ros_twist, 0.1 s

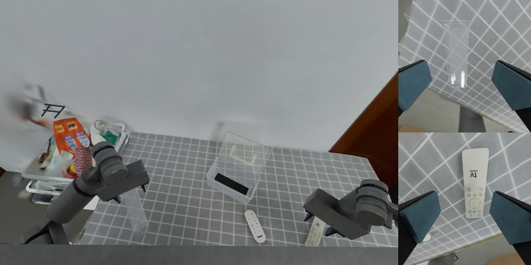R 279 -425 72, -1 1 -100, -66 -75 -1, 64. L 363 245 132, 6 4 -100, 48 -88 -1, 82. Base. Camera 73 -2 790, 66 0 -75, 1 -100 0

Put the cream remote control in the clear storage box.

right_twist: {linear: {x: -0.032, y: -0.047, z: 0.009}, angular: {x: -0.06, y: -0.01, z: 0.26}}
right_gripper: {position: 0.065}
left_twist: {linear: {x: 0.000, y: 0.000, z: 0.000}, angular: {x: 0.00, y: 0.00, z: 0.00}}
left_gripper: {position: 0.081}
cmd_vel: {linear: {x: 0.000, y: 0.000}, angular: {z: -0.01}}
